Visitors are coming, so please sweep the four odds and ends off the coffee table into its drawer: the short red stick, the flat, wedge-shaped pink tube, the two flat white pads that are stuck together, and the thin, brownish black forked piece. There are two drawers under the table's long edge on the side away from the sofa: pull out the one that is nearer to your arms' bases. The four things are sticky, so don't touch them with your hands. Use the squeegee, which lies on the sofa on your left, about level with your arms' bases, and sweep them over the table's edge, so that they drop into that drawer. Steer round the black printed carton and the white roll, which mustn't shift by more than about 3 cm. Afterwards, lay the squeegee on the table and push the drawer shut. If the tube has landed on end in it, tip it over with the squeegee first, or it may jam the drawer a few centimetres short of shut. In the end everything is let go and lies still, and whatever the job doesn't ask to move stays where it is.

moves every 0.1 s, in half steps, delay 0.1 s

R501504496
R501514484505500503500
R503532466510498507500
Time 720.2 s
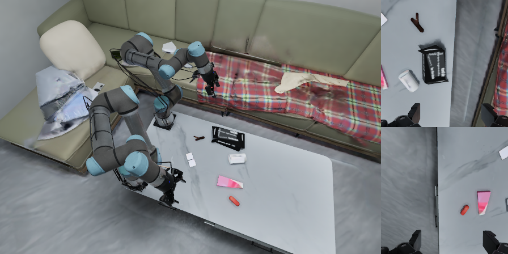C561 R495716277547587485530500595088 L544716423546588485530501595088

R504556443517498514500
R505580420526496519500
R503606400534494522500
R498632382541492525500
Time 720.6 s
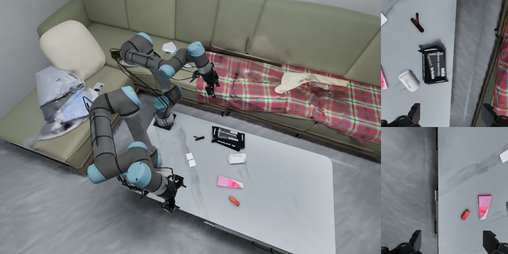C561 R496722271543590491530495595088 L544716423546588485530501595088

R490658372549490527500
R482682367556488527500
R470704366565488525500
R459722373571486523500
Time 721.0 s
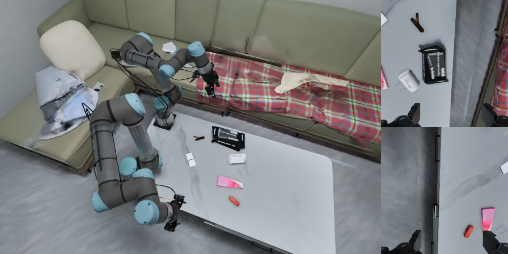C561 R495740256533594510527480594088 L544716423546588485530501595088

R464676405556490517500
R455686416559490512500
R445700426563490510500
R433726435572488506500
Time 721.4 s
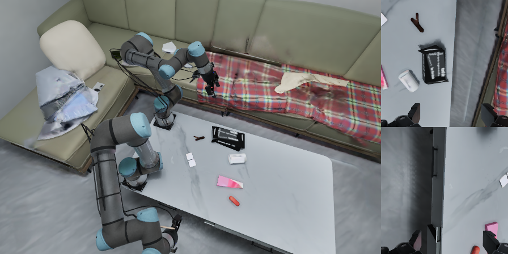C561 R491763243524590536525458587088 L544716423546588485530501595088

R422746447580488502500
R436692466564492501500
R431696481565494495500
R427696498568496492500
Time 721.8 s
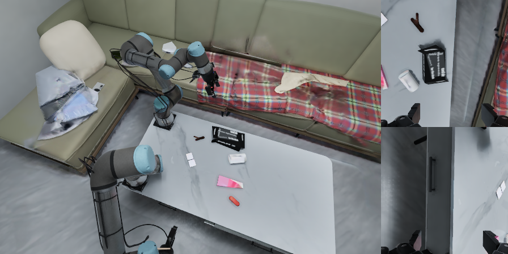C561 R483790236520576562523435572088 L544716423546588485530501595088

R422708514574496486500
R418714530577498484500
R420708546578500479500
R426694559575502477500
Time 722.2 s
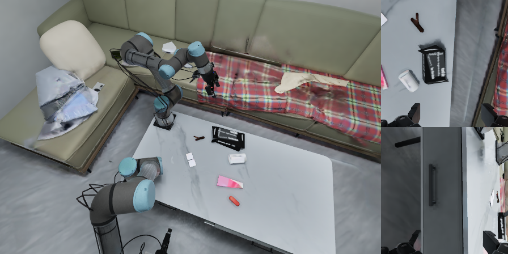C561 R474814236522553582518415550088 L544716423546588485530501595088

R432676568569504475500
R440654573561506475500
R450632573554508476500
R459608566546508480500
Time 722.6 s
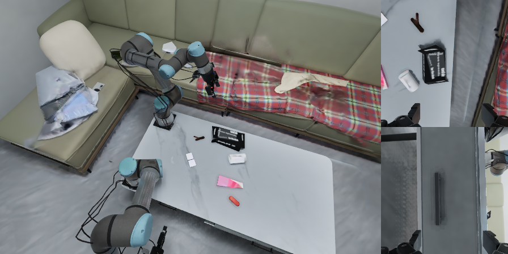C561 R465836244527525593510403523088 L544716423546588485530501595088

R468582556537508484500
R477558542528506487500
R487536527517504492500
R492520516510502495500
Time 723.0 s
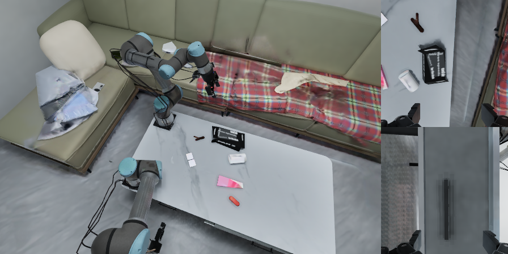C561 R461847251531507595503400506088 L544716423546588485530501595088

R495510508
R498506503
hold
hold
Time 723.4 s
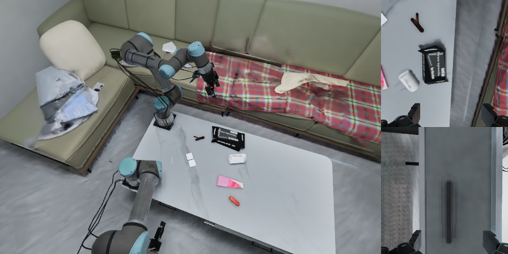C561 R461849252532503595502400503088 L544716423546588485530501595088

hold
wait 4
R509502527
R528504585
R546506645
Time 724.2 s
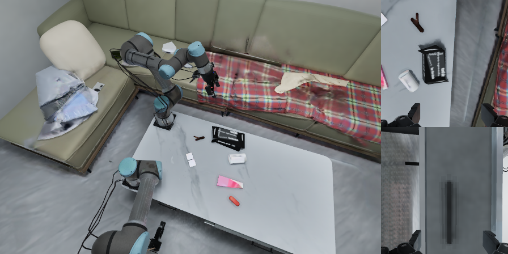C561 R461849253532503595501400503088 L544716423546588485530501595088

R549502659
R540500629
R525498586
R514498548
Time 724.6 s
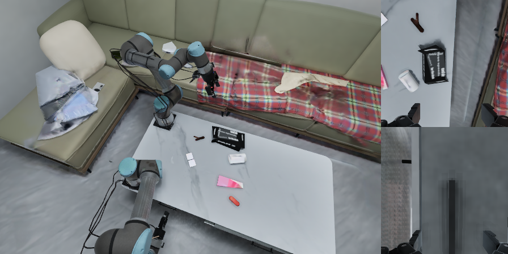C561 R466850270532503595501400502088 L544716423546588485530501595088

R506498523
R505498510
R502498504
hold
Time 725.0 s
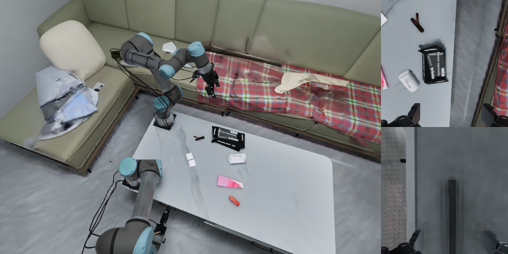C561 R467850274532503595501400503088 L544716423546588485530501595088

hold
R498500496
R498500496
hold
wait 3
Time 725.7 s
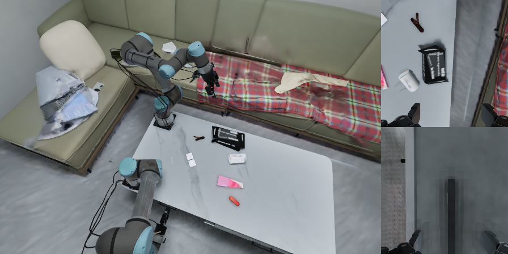C561 R467850274532503595501400503088 L544716423546588485530501595088

hold
hold
hold
R502502501500500500460 L501504510504508501500
R502502501500500500460 L502510523508516503500
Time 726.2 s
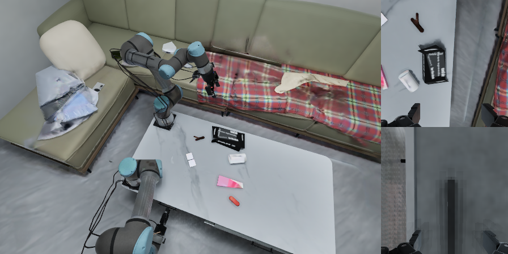C561 R467849274532503595501400503088 L544716423546588485531501595088

R502502501500500500460 L503512528511520502500
L503516535514524504500
R502500501500500500460 L504516538514528504500
R502500501500500500460 L502514537514526504500
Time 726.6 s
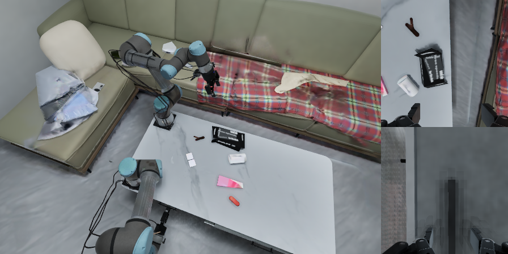C561 R467850274532503595501400503053 L544717426544589485538497593088

R500500500500500500460 L504516538514528504500
R500500500500500500460 L504516541516530505500
R500500500500500500467 L504516538514528504500
R500500500500500500482 L503516540516528505500
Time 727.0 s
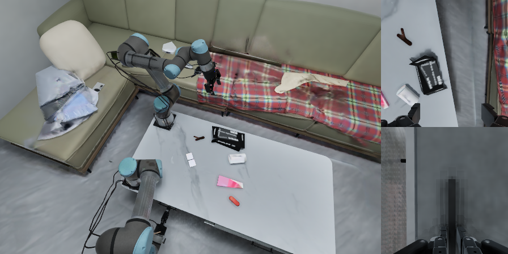C561 R467850274532503595501400503015 L545719431540590486548492587088

R500500500500500500490 L504516541516530505500
R500500500500500500490 L504516538514528504500
R500500500500500500490 L503516540514528504500
L504516541514530504500
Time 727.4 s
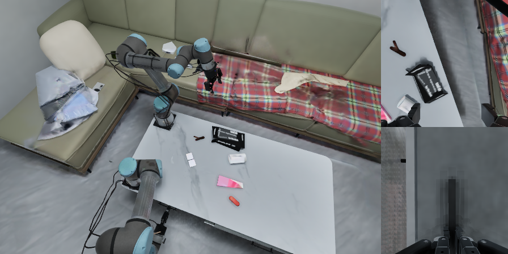C561 R467850274532503595501400503011 L545721436537592487559488580088

L504516538514528504500
R497500491 L504516541516528505500
R493500478 L504516541516530505500
R491500473 L504514538514526504500
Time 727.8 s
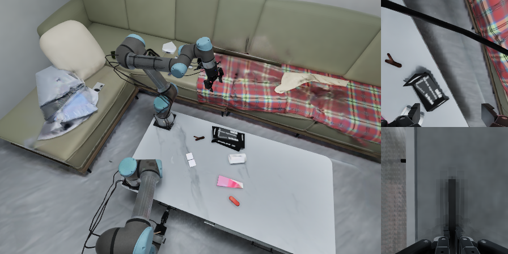C561 R467850274532503595501400503011 L546724441533594488568485572088

R489500466 L503516540514528504500
R486500462 L504516541515528503500
R488500464 L504516538514528504500
R487500461 L504516541516528505500
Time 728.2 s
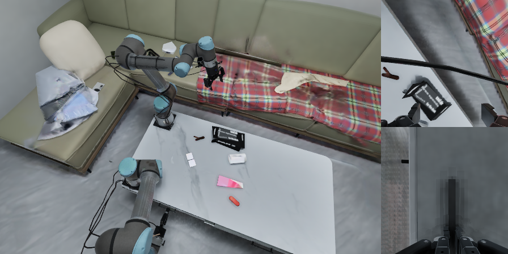C561 R466850270531503595501400503011 L546726445530595490576482562088

R486500460 L504516541516530505500
R486500462 L504514538514528504500
R487500461 L504516541517528504500
R486500460 L503516543517530504500
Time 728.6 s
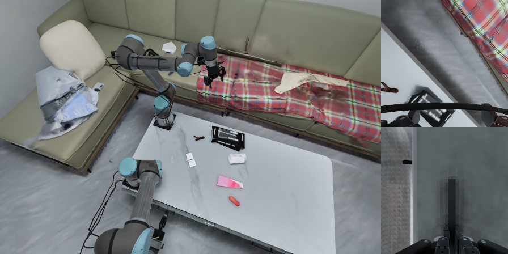C561 R465850266531503595501400503011 L547728450527596493584480551088

R486500462 L504516541515528503500
R487500461 L504516541514528504500
R486500460 L504516541516530505500
R486500462 L505514539514526504500
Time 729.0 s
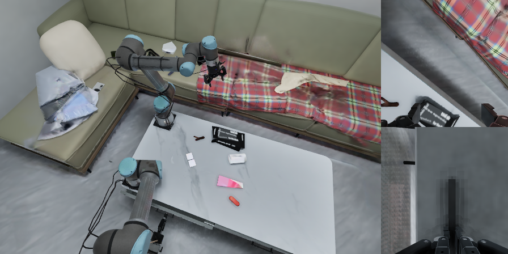C561 R463850262531503595501400503011 L547730455525597496589478539088

R487500461 L504516541516528505500
R486500460 L505516544516528505500
R486500462 L504516541514528504500
R487500461 L504516541516528505500
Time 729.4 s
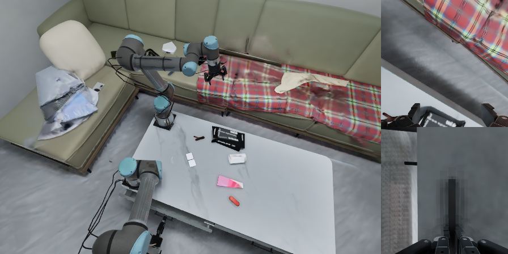C561 R462850257531503595501400503011 L547732460523597499594478527088

R486500460 L503516543517530504500
R486500462 L504514538515528503500
R487500461 L504516541515528503500
R486500460 L505518544516530505500
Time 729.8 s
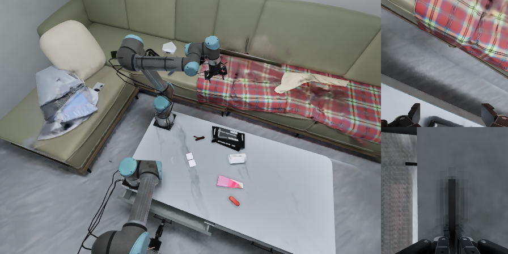C561 R460850253531503595501400503011 L548733464521598503597479514088

R486500462 L504518541514528504500
R487500461 L504518541516528505500
R486500460 L503518543516528505500
R486500462 L503518540514526504500
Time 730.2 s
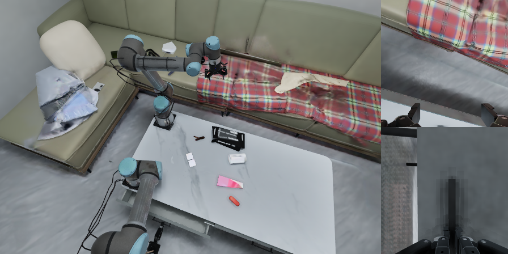C561 R459850248531503595501400503011 L549735469520598506598480501088

R486500462 L504518541516528505500
R487500461 L503518543516530505500
R488500464 L504518541516528505500
R487500461 L504518541516528505500
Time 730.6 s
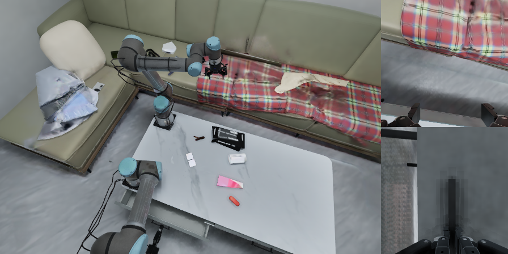C561 R457850244531503595501400503011 L549737474519598510598482488088

R486500460 L503518543516530505500
R486500462 L503518540514528504500
R487500461 L504518541514528504500
R487502461 L503518543516528505500
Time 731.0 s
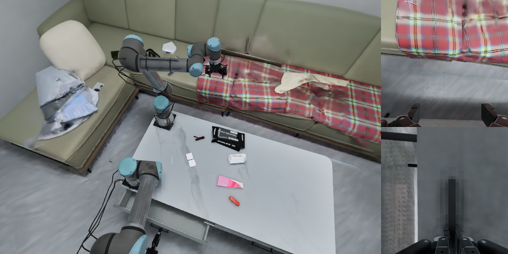C561 R456850239531503595501400503011 L549739479519597514596485475088

R486502462 L504518541514526504500
R488502464 L504518538514526504500
R487502465 L505516537514526504500
R489502466 L503516535514524504500
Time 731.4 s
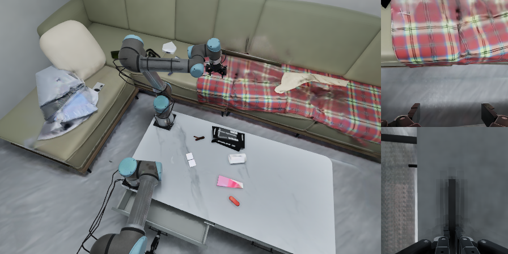C561 R454850235531503595501400503011 L550741483519597517592489464088

R489502469 L503514533512522503500
R490502472 L502512530511520502500
R490502475 L501512527511518502500
R491502477 L501510524508516503500
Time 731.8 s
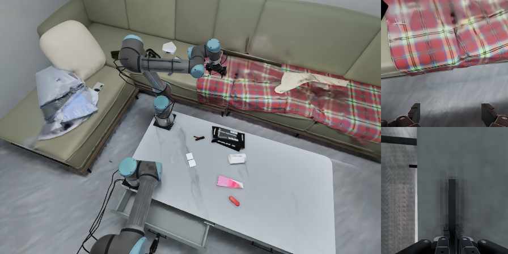C561 R453850232531503595501400503011 L550743487519596521589492454088

R493502478 L502510523508514503500
R493502481 L501510520508514503500
R493502481 L502510518508512503500
R494502484 L502508516506510502500
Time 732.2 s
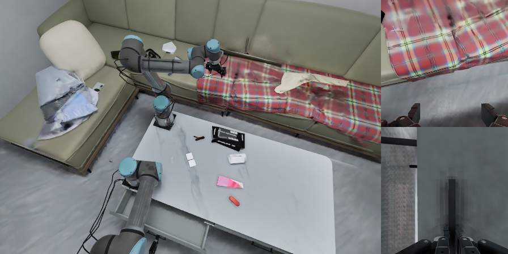C561 R452850229531503595501400503011 L551744490520595522586494449088

R494502487 L500508514506510502500
R494502487 L501506513504508501500
R496502488 L501506513504508501500
R496502488 L501506513503506502500
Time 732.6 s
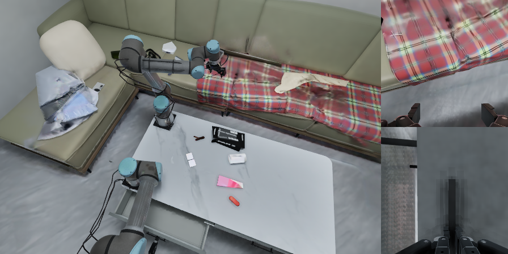C561 R452850228531503595501400503011 L551745491520595524583496445088

R495502490 L501506510503506502500
R497502491 L501504510503506502500
R497502491 L501504510503506502500
R497502491 L501504510503506502500
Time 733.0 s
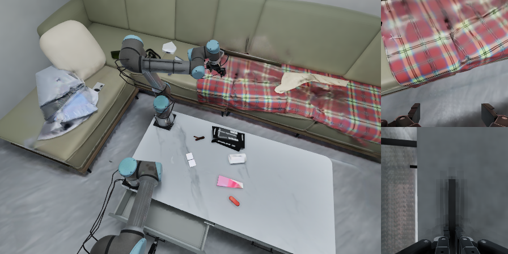C561 R451850227531503595501400502011 L551745493520595525582497443088

R497502491 L501504510504506501500
R497502491 L501506510504506501500
R497502491 L499506509503506499500
R497502491 L499504509
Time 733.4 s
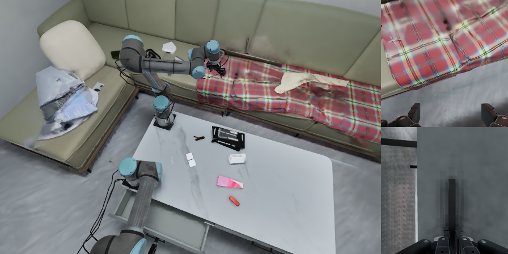C561 R451850226531503595501400502011 L551746494521594526580499440088

R497502491 L499504509502504501500
R497502491 L499504509502504501500
R495502492 L500502507
R497502493 L501504506
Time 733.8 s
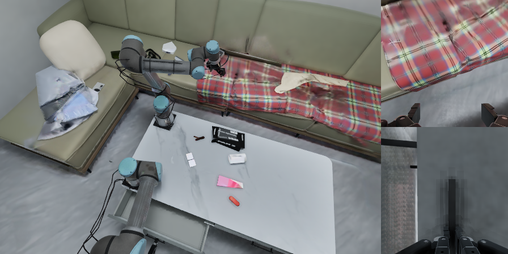C561 R451850225531503595501400502011 L551746495521594526579499439088

R498502496 L501502503
R498502496
hold
hold
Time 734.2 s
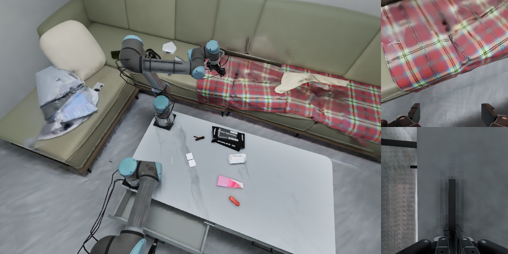C561 R451850225531503595501400503011 L551746495521594526579500438088

hold
L501504506
L504512517
L506526535498500499500
L508542558497500498500
L506560585494500494500
L503578612493498493500
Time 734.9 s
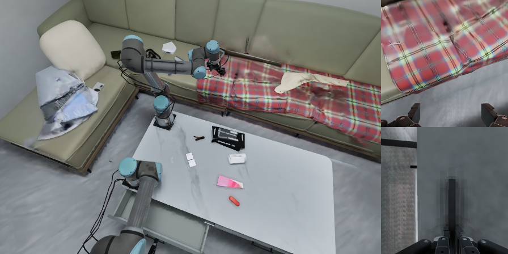C561 R451850224531503595501400503011 L552749499521594526579499438088

L495594640492498490500
L480608666494498487500
L460620689495498485500
L436630709498498482500
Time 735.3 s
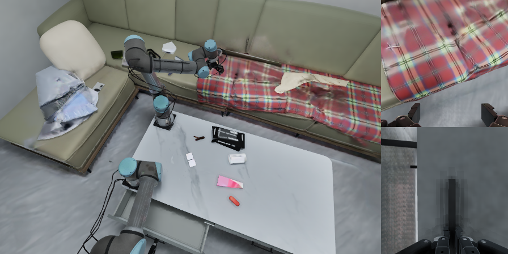C561 R451850224531503595501400503011 L552760515525594523579494439088

L441602664500498486500
L418604671502500482500
L390608676508500481500
L357618691511500479500
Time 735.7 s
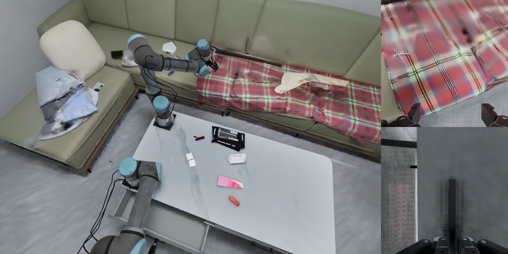C561 R451850224531503595501400503011 L545773537531592523579489440088

L376594651511500483500
L351598649514500483500
L325598641518498483500
L291602641523498484500
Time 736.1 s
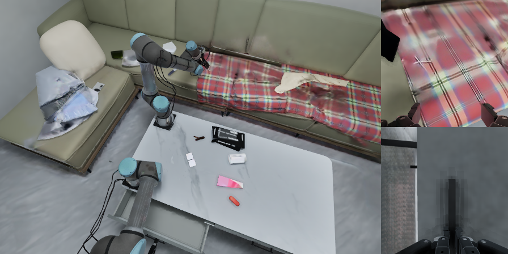C561 R451850224531503595501400503011 L529786558538589527578485439088

L328580607520498487500
L310578594524498489500
L299574577527498491500
L283576566529498492500
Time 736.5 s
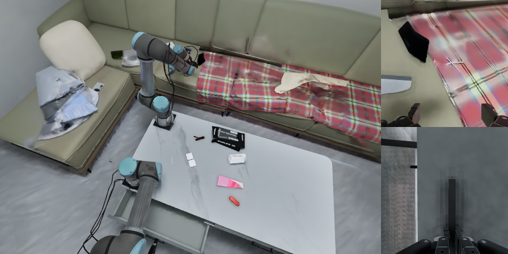C561 R451850224531503595501400503011 L506797572543583535578486438088

L274572551532498495500
L280566533531498496500
L298556517530498498500
L326544504527498499500
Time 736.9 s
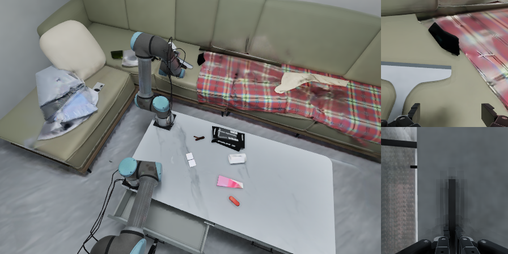C561 R451850224531503595501400503011 L480806580544577546578492438088

L359534497523498501500
L399524494518498502500
L437514495512500500500
L464508496507500500500
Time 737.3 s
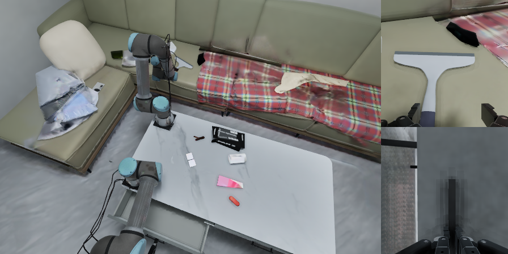C561 R451850224531503595501400503011 L462810580544572554578498438088

L482504498
L492502497
hold
hold
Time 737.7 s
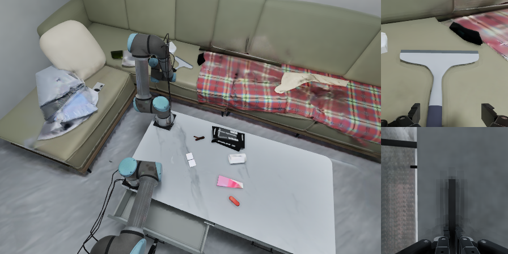C561 R451850224531503595501400503011 L458811580544571555578500438088

hold
hold
hold
hold
L500506512502500497470
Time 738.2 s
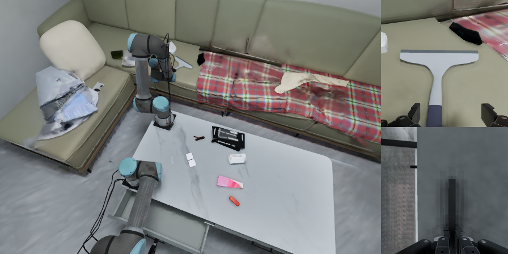C561 R451850224531503595501400503011 L458811579544571555578500438088

L499514521506500494470
L499520531510500492470
L498524537514502490490
L498526539514502490482
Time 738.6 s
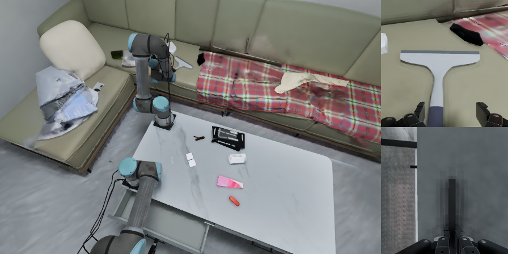C561 R451850224531503595501400503011 L458812581546569557578499438069

L498526537514502490495
L498524537514502490500
L498522532513502492500
L498518525510502492500
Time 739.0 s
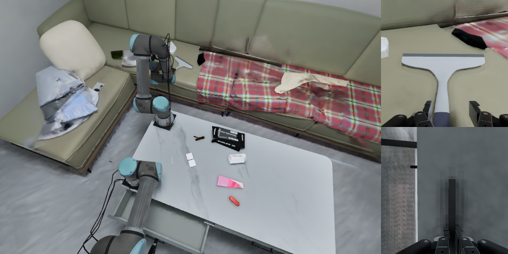C561 R451850224531503595501400503011 L458816585549563560578500437057

L499518521506500494500
L500520514505500496500
L500520512
L499520509
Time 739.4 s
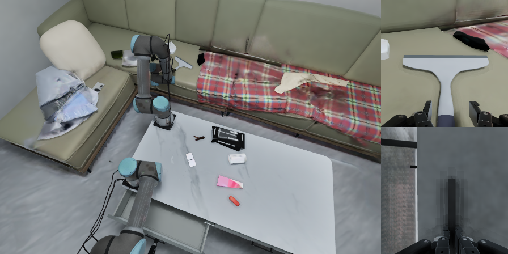C561 R451850224531503595501400503011 L458818588551560562577500437057

L499520509
L500518507504500498500
L500518507
L498516506
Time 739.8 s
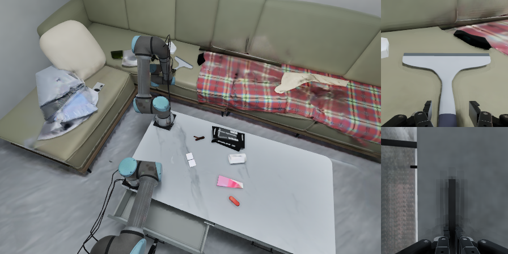C561 R451850224531503595501400503011 L458821589551559562577500437057

L498514506
L499512504
L499510504
L499510504
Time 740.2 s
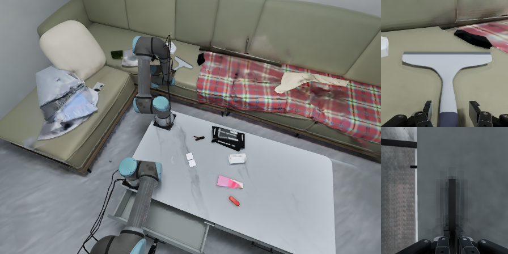C561 R451850224531503595501400503011 L458823589552558563577500437057

L499508504
L499508504
L499508504
L499508504
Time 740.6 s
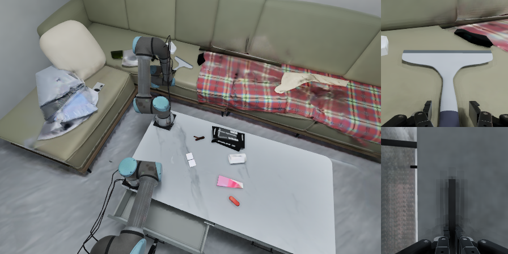C561 R451850224531503595501400503011 L458824589552558563577500437057

L499508504
L501506503
L501506503
L501506503
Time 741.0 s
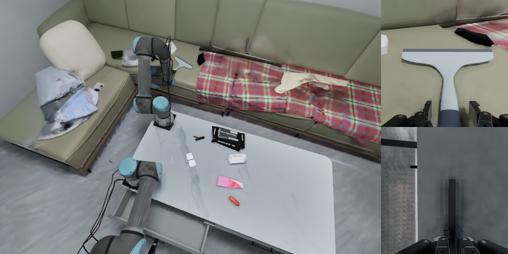C561 R451850224531503595501400503011 L458825589552558563577500437057

L501508503
L501508503
L501506503
L501504503
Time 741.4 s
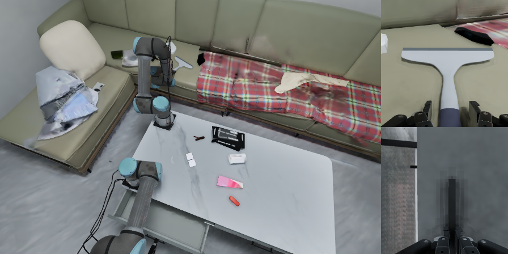C561 R451850224531503595501400503011 L458826589552558563577500437057

hold
hold
hold
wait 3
L500500500501500498460
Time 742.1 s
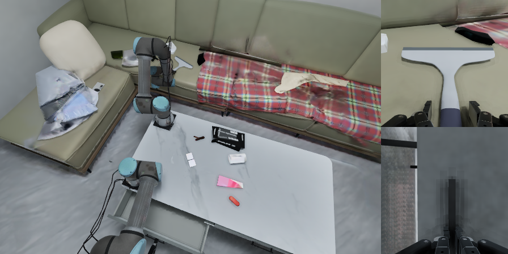C561 R451850224531503595501400503011 L458826590552558563577500437057

L500500500501500498460
L500500500501500498460
hold
L498500499500500500460
